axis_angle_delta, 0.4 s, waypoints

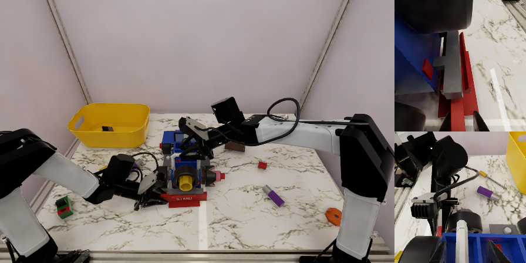R 277 40 189, -8 89 -44, 100 7 -4, 38. L 203 109 29, 1 -88 -47, -100 -1 0, 21. Camera -161 -1 647, 76 0 -65, 0 -100 1

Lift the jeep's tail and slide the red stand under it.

right position: -0.2 -1.3 -0.1; rotation: -0.48 0.86 -0.19 5.5; gripper: 3.8
left position: 0.4 1.1 -0.5; rotation: 0.62 0.10 0.78 3.0; gripper: 2.1
